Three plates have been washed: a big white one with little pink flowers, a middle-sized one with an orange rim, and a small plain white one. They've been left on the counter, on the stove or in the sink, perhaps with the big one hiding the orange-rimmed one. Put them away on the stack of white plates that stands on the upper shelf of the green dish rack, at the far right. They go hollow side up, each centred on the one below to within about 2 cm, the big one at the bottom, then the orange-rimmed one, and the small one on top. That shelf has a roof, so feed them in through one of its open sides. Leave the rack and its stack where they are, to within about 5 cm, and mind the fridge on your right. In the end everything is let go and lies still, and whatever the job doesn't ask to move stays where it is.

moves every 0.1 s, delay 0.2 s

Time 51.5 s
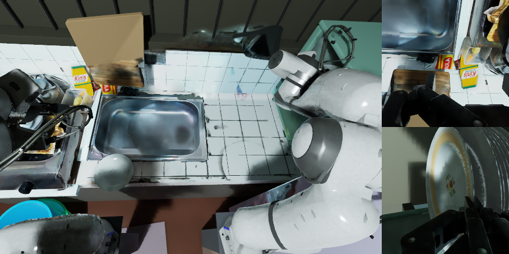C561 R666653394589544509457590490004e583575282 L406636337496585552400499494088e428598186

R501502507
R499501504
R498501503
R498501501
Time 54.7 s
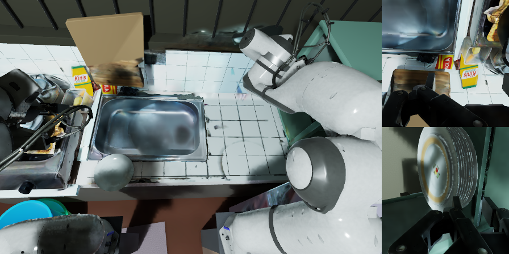C561 R630642395586551508449586496035e576573274 L406636337496585552400499494088e428598186

R487498486499503497500
R488498486498503497500
R489498486498503497500
R492499487498502498500
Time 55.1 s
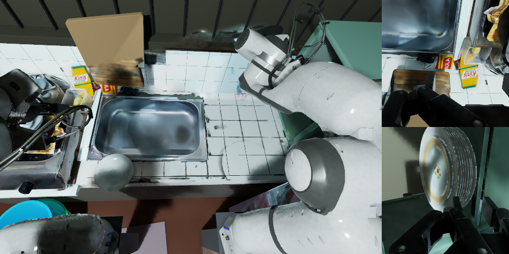C561 R627641394587549507451587498035e576573274 L406636337496585552400499494088e428598186

R494500488498502498500
R497500488498502499500
R497500488498502499500
R497501488
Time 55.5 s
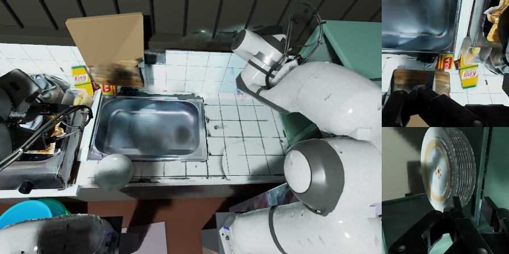C561 R626640393588548507452588498035e575573274 L406636337496585552400499494088e428598186

R497501488
R497501490
R498501492
R500501494
R501501496
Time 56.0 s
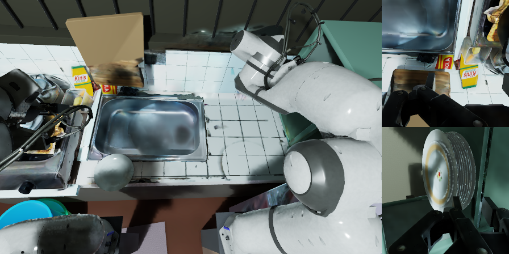C561 R625640392588546505454589497035e575572274 L406636337496585552400499494088e428598186

R501501498
hold
hold
R499502501
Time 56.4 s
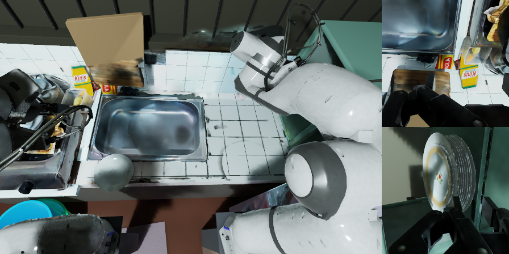C561 R625640390589546504454589497035e575572273 L406636337496585552400499494088e428598186

R499502501
R499502501
R499502501
hold
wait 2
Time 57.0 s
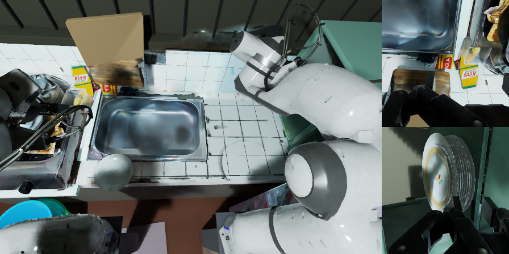C561 R625640390588547504453588497035e575572273 L406636337496585552400499494088e428598186

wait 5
R491505497500503500500
R482510492500507500500
R471515486500512500500
R463518482500516499500
R459518482500517498500
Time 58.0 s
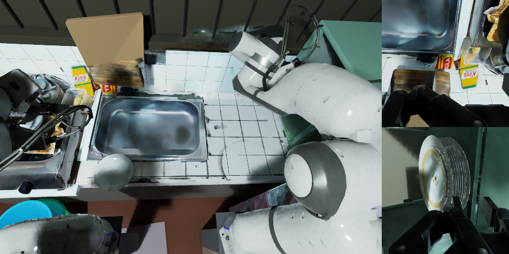C561 R622643388587549501451587500035e574573274 L406636337496585552400499494088e428598186

R469512489500514498500
R470511489499514498500
R470512487499516498500
R465514484499518498500
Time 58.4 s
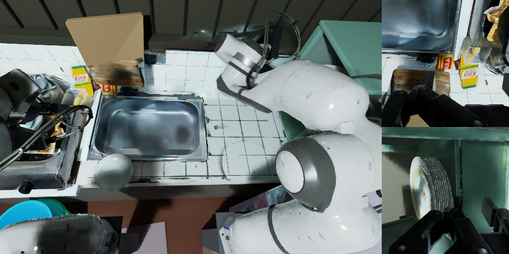C561 R610649382587549489451587506035e572574279 L406636337496585552400499494088e428598186

R471510489500514498500
R469510489500514498500
R467511487500515498500
R463513484499518498500
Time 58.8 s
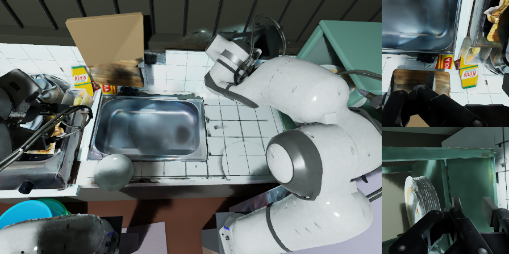C561 R601654377584550478452587512035e569576285 L406636337496585552400499494088e428598186

R470509488499514498500
R469510489499514497500
R467511487499516497500
R462513484500518497500
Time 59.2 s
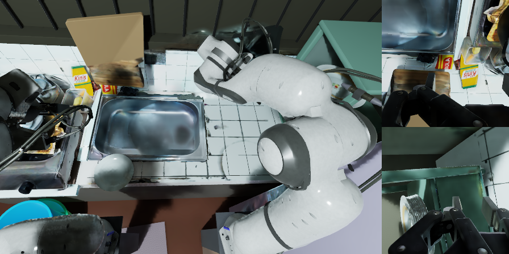C561 R592659372580550466453586519035e566579290 L406636337496585552400499494088e428598186

R470508490500514497500
R469508490499514497500
R466509488499516497500
R462511485499518497500
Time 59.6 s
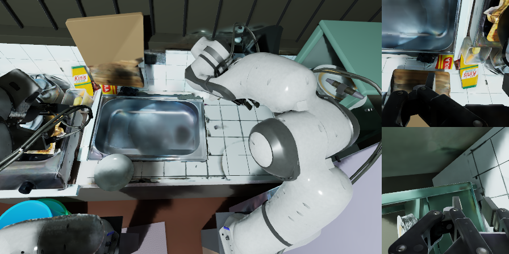C561 R584664368575551457456586524035e564582294 L406636337496585552400499494088e428598186

R459513485499519497500
R458515485499520497500
R460513487499519497500
R460513487499520496500
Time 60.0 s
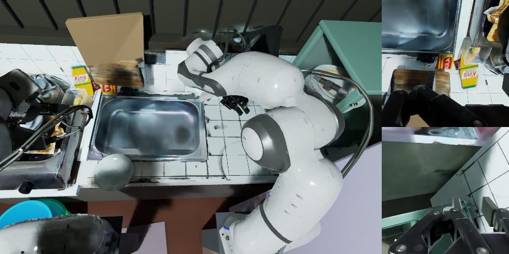C561 R571670362565551444460586532035e562586300 L406636337496585552400499494088e428598186

R459513487499521496500
R463511488499519496500
R463512489499520496500
R462512488499521496500
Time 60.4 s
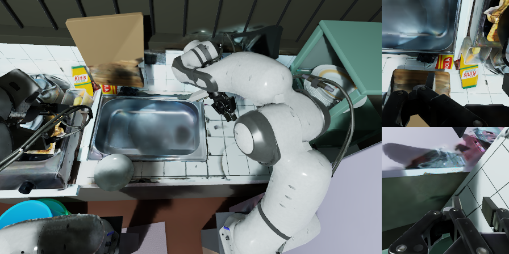C561 R559676356552552432466586540035e560590305 L406636337496585552400499494088e428598186

R467509490499518496500
R466510490498519496500
R463511489498520495500
R469509491498518495500
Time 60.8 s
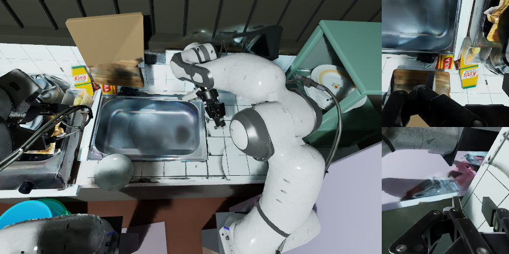C561 R550681353539552424473585545035e559593308 L406636337496585552400499494088e428598186

R468511491499519495500
R465514491499521496500
R471513493500517496500
R469516492501518496500
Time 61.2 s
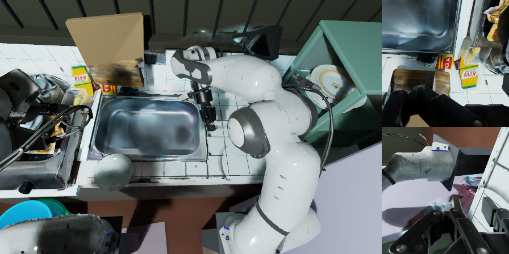C561 R537685348522550416485586548035e558595310 L406636337496585552400499494088e428598186

R467518490501520496500
R472516490501517496500
R471517488500518496500
R468518486500520496500
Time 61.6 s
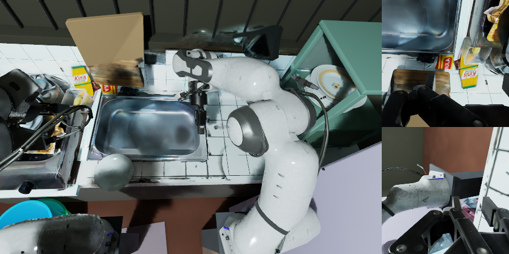C561 R527689346506551414494586550035e559596311 L406636337496585552400499494088e428598186

R474515487500518496500
R473515485500519496500
R469515484501521496500
R475511485501517496500
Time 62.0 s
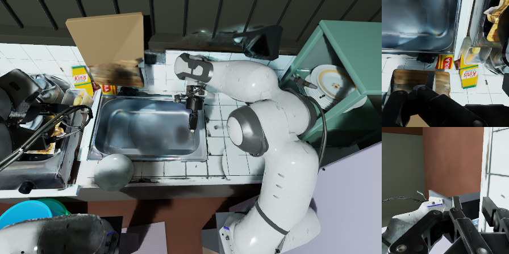C561 R517695344490550414504587550035e559596310 L406636337496585552400499494088e428598186

R473512483501518496500
R470513482501520496500
R475511483501517496500
R474513481501519496500
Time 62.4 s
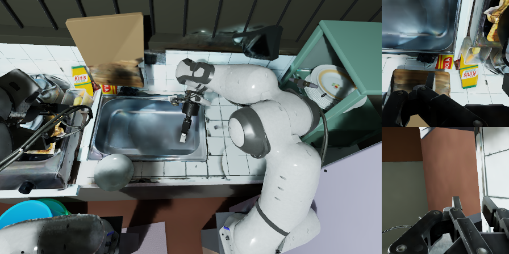C561 R507700341474550418513586548035e559594309 L406636337496585552400499494088e428598186

R470514481501521496500
R476511483501518496500
R474512481501518496500
R470514481501520496500
